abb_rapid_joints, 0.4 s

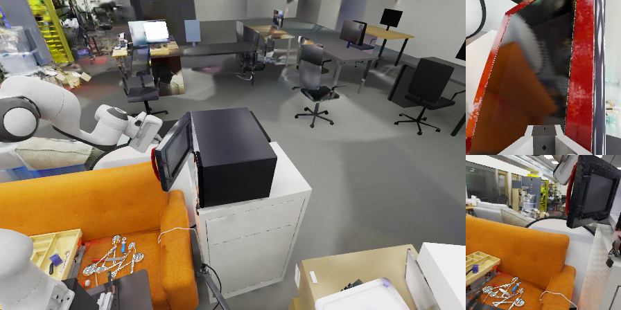R joints -22 24 -10 -109 -68 129 72, 516 -429 252, -16 -79 -59, -10 -58 81, 0. Camera -453 -541 891, 76 -19 -62, -24 -97 0
MoveAbsJ [-21.6,23.9,-9.9,-108.6,-68.0,129.0,72.5], vmax, fine, tool0;
g_MoveTo 0.0;

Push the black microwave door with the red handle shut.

MoveAbsJ [-25.4,25.9,-13.0,-107.2,-71.7,134.8,72.5], vmax, fine, tool0;
